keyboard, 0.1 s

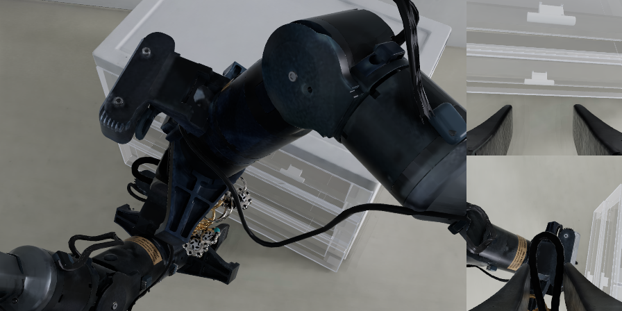R -56 428 253, -50 85 17, 30 -1 95, 24. L -36 648 306, 45 64 63, 86 -12 -49, 43. Camera 710, 0 84 54, 100 0 0

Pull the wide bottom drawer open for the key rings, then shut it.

R> x24 L> d1 w1
